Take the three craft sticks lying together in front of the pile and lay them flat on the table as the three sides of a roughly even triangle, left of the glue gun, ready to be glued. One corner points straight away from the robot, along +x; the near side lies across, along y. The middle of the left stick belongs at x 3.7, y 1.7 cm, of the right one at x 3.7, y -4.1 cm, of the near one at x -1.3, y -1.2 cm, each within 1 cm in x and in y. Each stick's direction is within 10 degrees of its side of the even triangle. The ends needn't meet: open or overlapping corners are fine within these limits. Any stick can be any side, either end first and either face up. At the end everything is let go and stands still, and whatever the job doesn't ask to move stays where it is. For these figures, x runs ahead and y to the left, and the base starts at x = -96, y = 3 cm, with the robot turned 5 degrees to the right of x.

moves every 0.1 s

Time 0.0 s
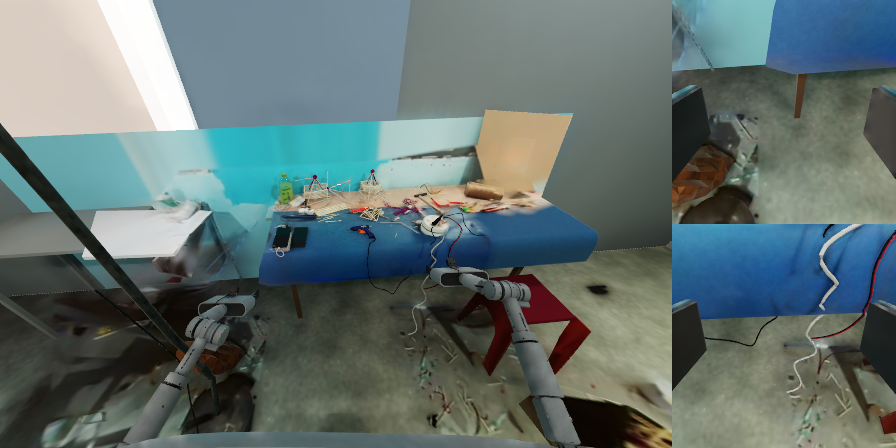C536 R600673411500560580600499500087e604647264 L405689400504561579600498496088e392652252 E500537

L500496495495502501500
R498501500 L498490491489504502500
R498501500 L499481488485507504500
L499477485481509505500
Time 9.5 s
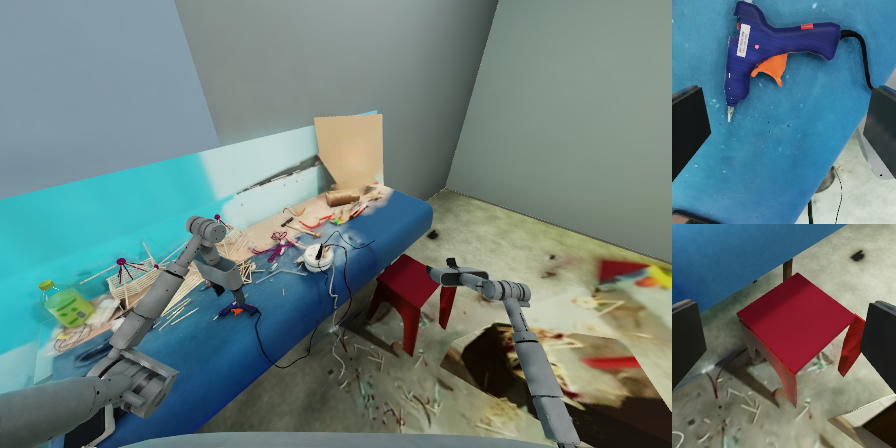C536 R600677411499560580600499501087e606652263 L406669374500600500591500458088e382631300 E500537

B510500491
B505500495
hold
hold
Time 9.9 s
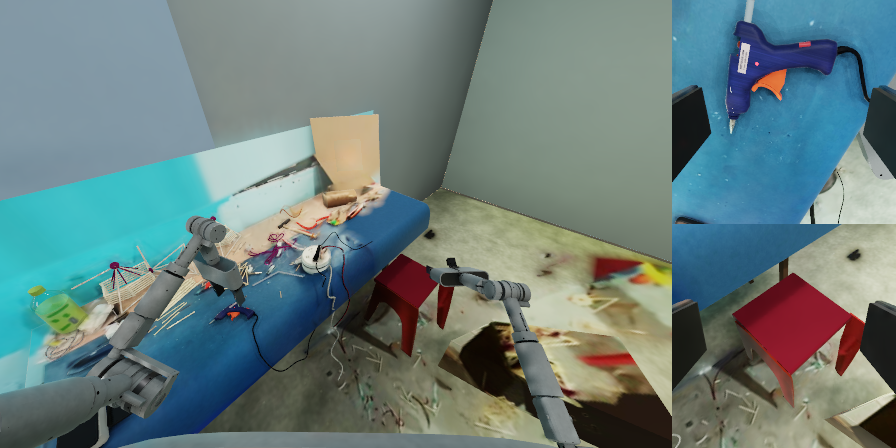C537 R599677409499560580600499501087e605652262 L404669373500600500591500458088e380631299 E500537

hold
hold
hold
L495503499499500500460
L491506497499500500460
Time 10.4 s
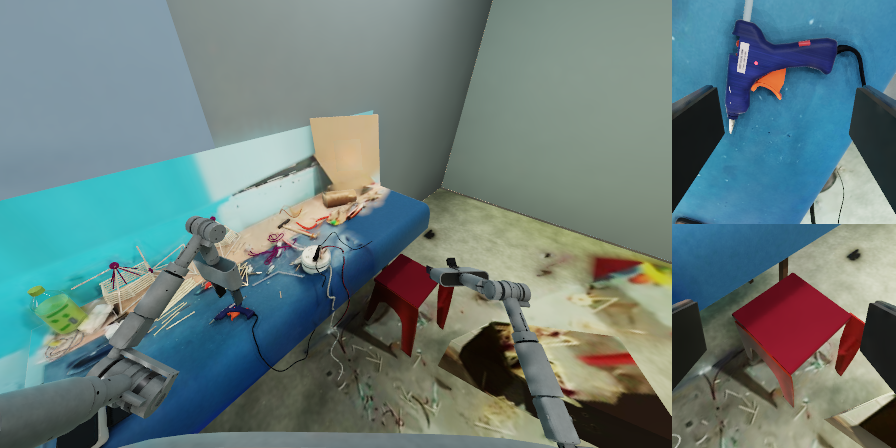C537 R599677409499560580600499501087e605652262 L403669372500600500590500457062e379631299 E500537

L481508495500500500460
L473510494500500500460
L463511492500499500471
L457511490500499500489
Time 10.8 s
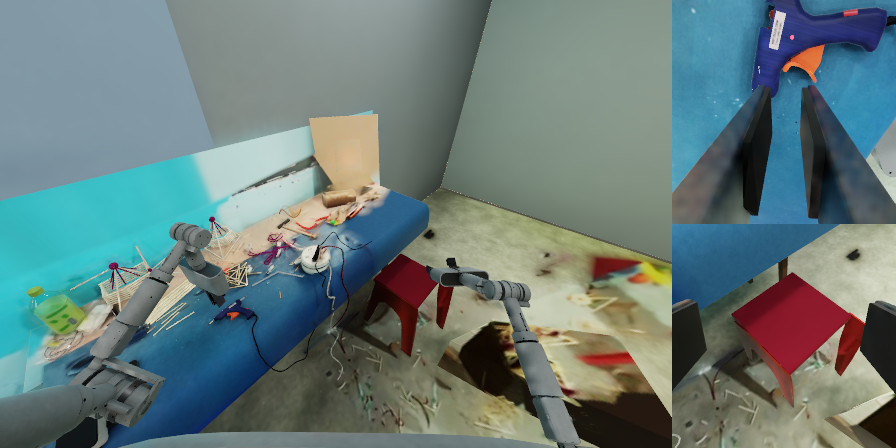C537 R599677409499560580600499501087e605652262 L390673370501600500591500458015e372632294 E500537

L452511488
L449511488
L446512487
L445512487
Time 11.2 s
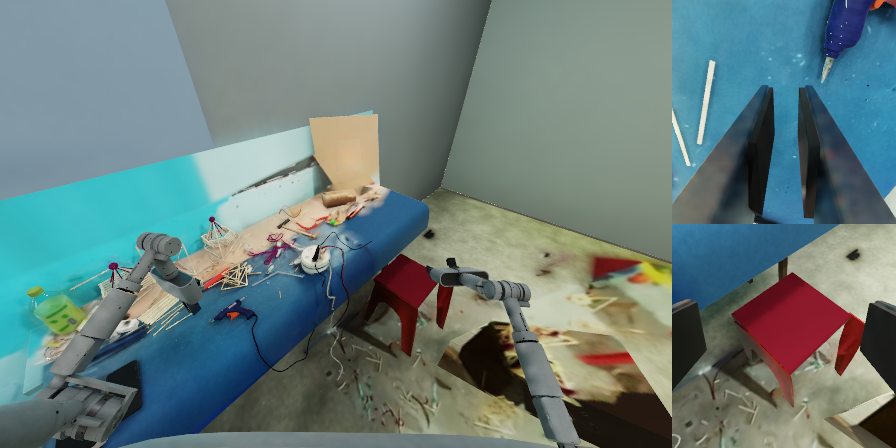C537 R599677409499560580600499501087e605652262 L369678366501600500591499458013e360632286 E500537

L446513487
L447513487499498501500
L451513487
L454512488
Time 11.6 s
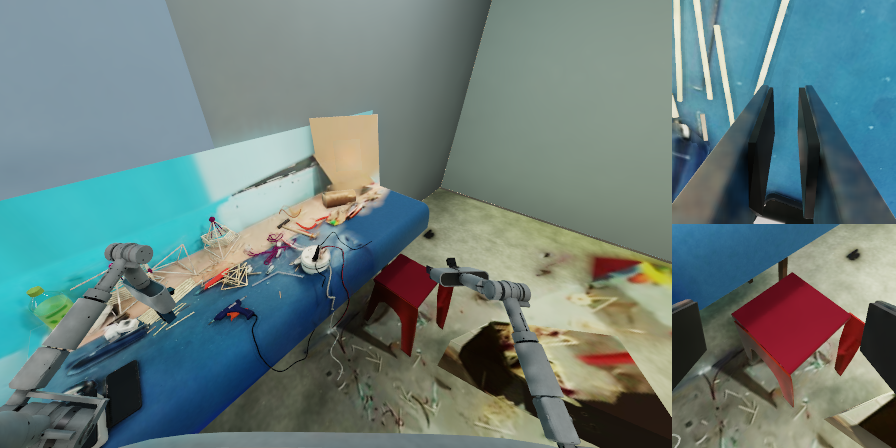C537 R599677409499560580600499501087e605652262 L348683362500600500591500459013e351630279 E500537

L461513490
L467513492
L478513494
L485513496
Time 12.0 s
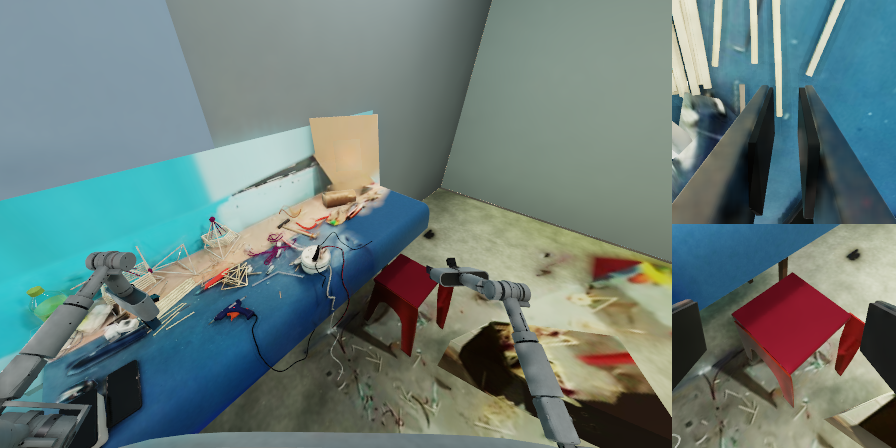C537 R599677409499560580600499501087e605652262 L336689359500600500591500459013e346629275 E500537

L493513498
L498514498
L500510499
L500507499
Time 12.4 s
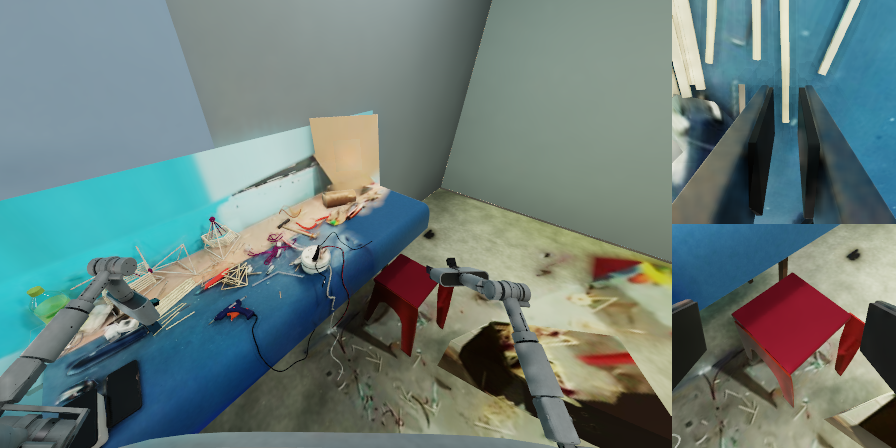C537 R599677409499560580600499501087e605652262 L335693359500600500591500459013e346629274 E500537

L500503500
hold
hold
hold
L500504499
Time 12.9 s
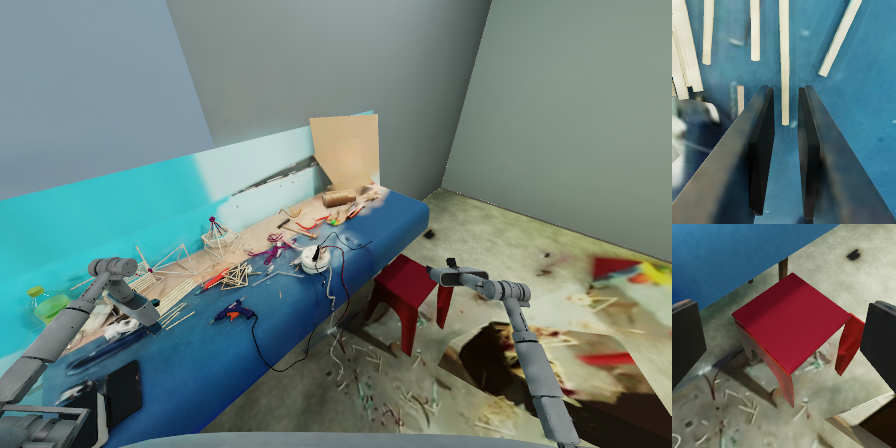C537 R599677409499560580600499501087e605652262 L335694359500600500591500459013e346630274 E500537

L499508498
L499508498
L500507499
L500505500501499499495
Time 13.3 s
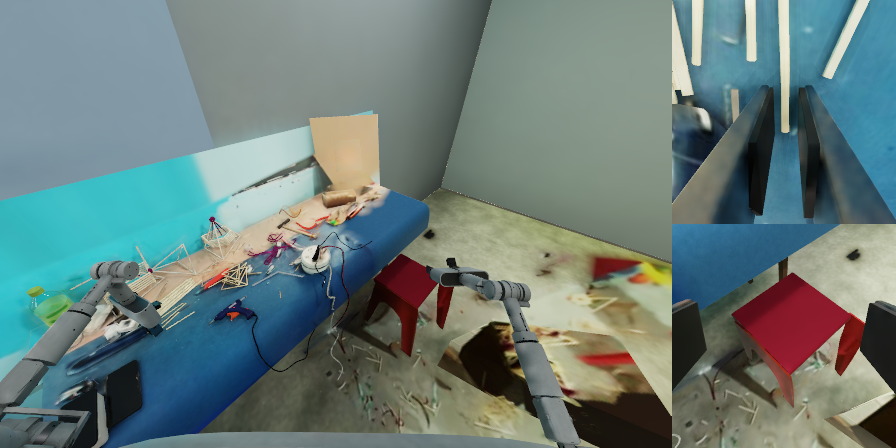C537 R599677409499560580600499501087e605652262 L334697358500600500591500460010e346630273 E500537

L500504500500500499495
L499502499
hold
L500500500500500500495
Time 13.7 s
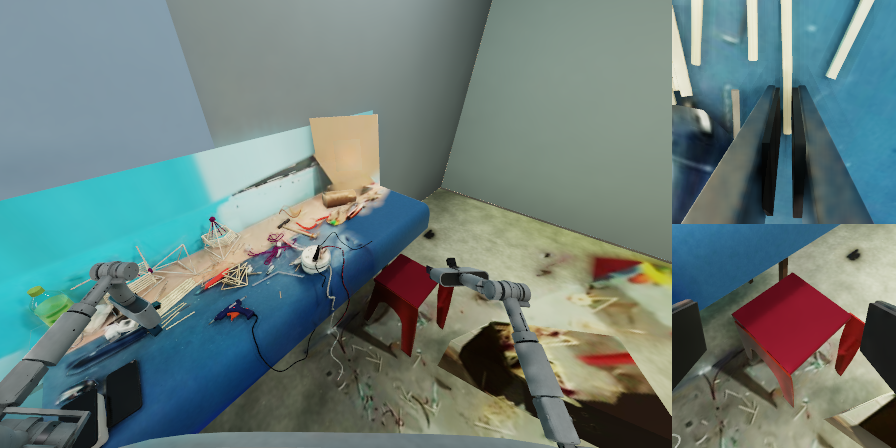C537 R599677409499560580600499501087e605652262 L334697358500600500591500459004e346630273 E500537

L500500500500500500495
hold
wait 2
L500500500500500500509
L501490500
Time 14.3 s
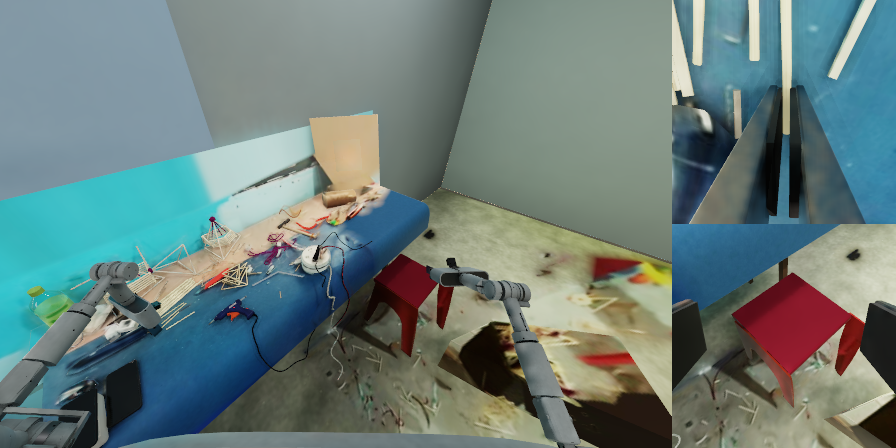C537 R599677409499560580600499501087e605652262 L334697358501600499591499459003e346630273 E500537

L501479499
L508477494501502500500
L516480488501505501500
L529488478500509501500
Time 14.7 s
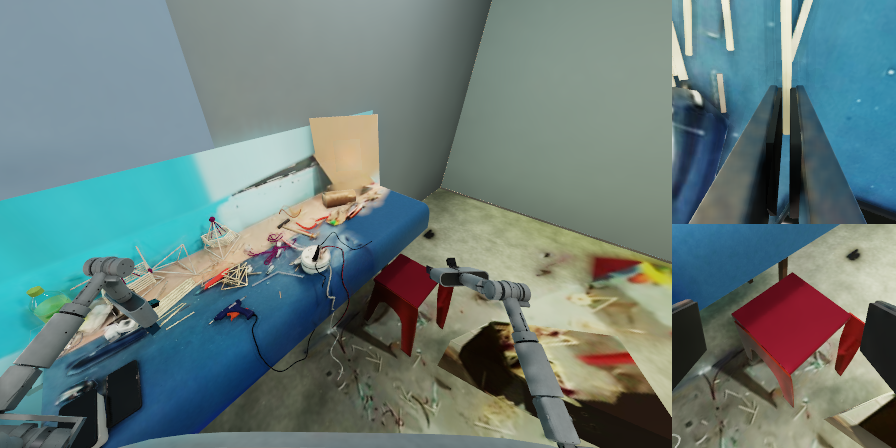C537 R599677409499560580600499501087e605652262 L340688354500600500589500454003e346631270 E500537

L538492471500511500500
L544497465500512500500
L548501464500514500500
L546506464500514500500
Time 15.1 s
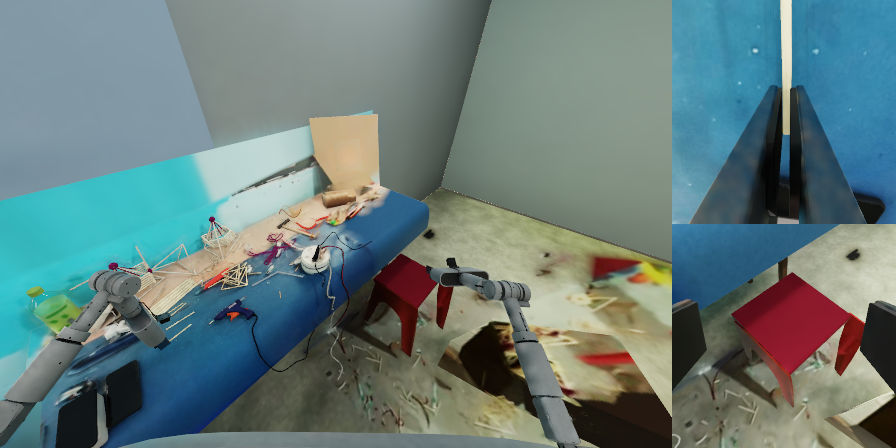C537 R599677409499560580600499501087e605652262 L358687340500600500579500438003e348637259 E500537

L543508466500512500500
L533513474499509500500
L524518481499507499500
L512517490500504500500
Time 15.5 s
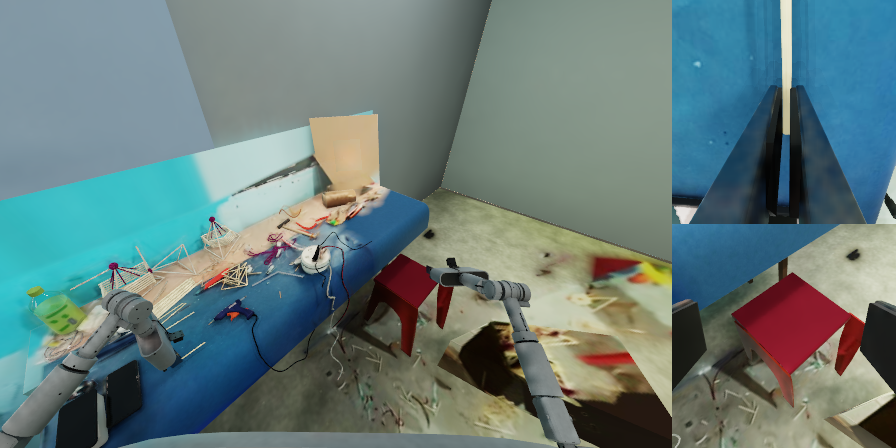C537 R599677409499560580600499501087e605652262 L370693330500600500570499429003e351641250 E500537

L503514496
L500507499
L500502499e505503499
Le505503500
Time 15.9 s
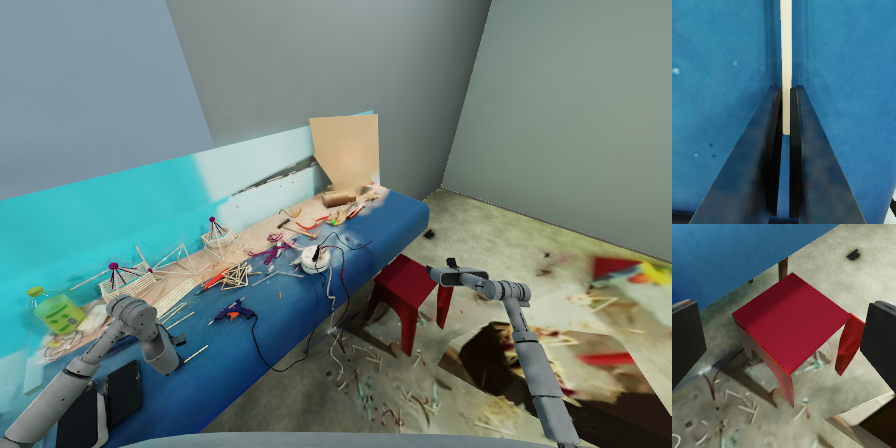C537 R599677409499560580600499501087e605652262 L371695330500600500569500428003e352642248 E500537

hold
hold
hold
L499503500500499499500
L499505499500498499500
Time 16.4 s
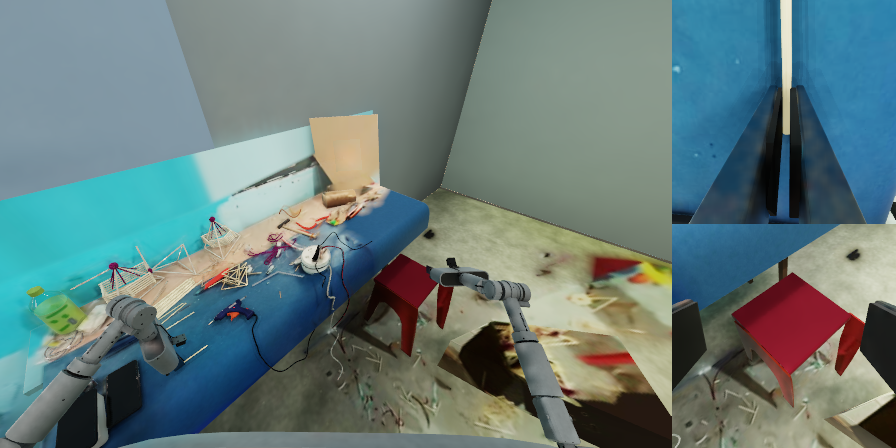C537 R599677409499560580600499501087e605652262 L370696330501600500570500429003e352642248 E500537

L499505499
L500504499
L500502500500500500514
L500501500500500500508
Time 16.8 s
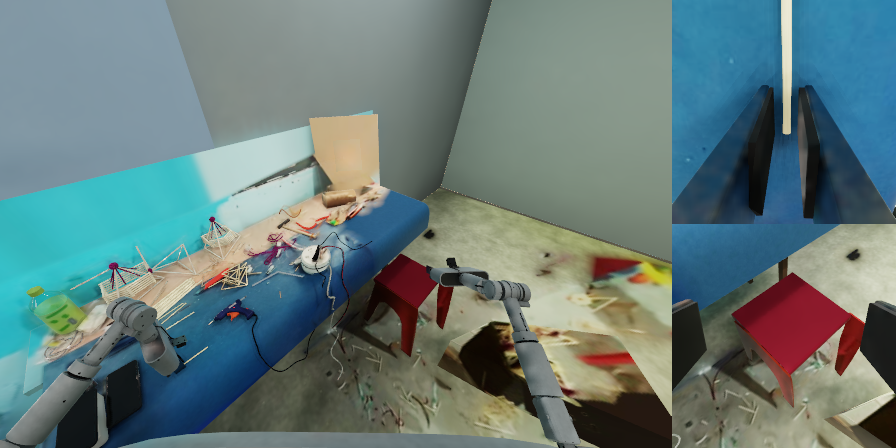C537 R599677409499560580600499501087e605652262 L371697329501600500571499429013e352643247 E500537

hold
hold
hold
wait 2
L500490500
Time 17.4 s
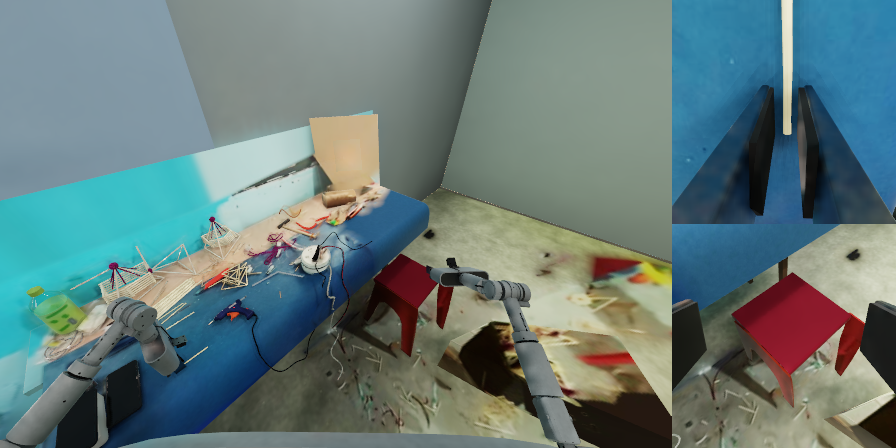C537 R599677409499560580600499501087e605652262 L371697329501600500571499429012e352642248 E500537

L499480500500501500500
L493479507500500500500
L487481514500497501500
L478487524501494500500e500495523
